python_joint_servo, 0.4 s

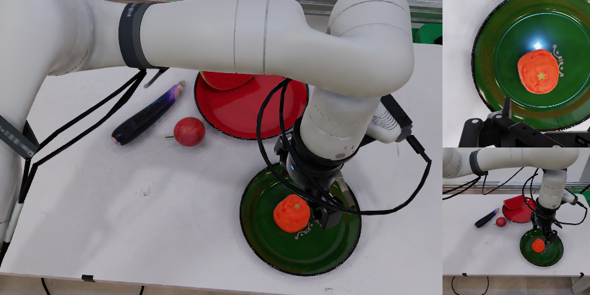R joints -135 -89 -13 -67 -54 -95 33, 501 -126 121, 0 0 -100, -49 -87 1, 89. Camera 198 -174 813, 39 26 -88, 57 -82 0
arm.servo_j([-2.356, -1.549, -0.231, -1.166, -0.940, -1.659, 0.583])
arm.gripper.move(0.089)

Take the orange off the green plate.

arm.servo_j([-2.433, -1.539, -0.268, -1.240, -0.997, -1.558, 0.616])
